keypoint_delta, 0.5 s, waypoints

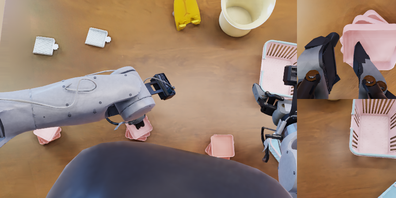R 306 784 219, 5 57 82, 99 4 -9, 121. L -41 971 185, 0 100 -1, 50 0 -87, 14. Camera 1010, 0 97 24, 100 0 0

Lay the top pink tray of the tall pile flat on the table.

L519475477488500510507500488
